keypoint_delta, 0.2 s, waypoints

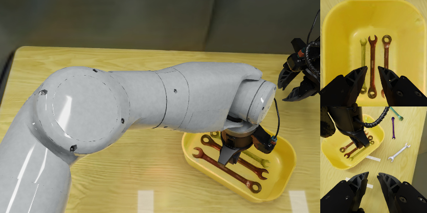R 285 668 374, -34 94 -9, -26 0 97, 27. L 180 771 263, 15 98 -10, -55 0 -83, 26. Camera 805, 0 89 45, 100 0 0

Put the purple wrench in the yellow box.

R500500500502501495499501504 L474458508507498496502499509
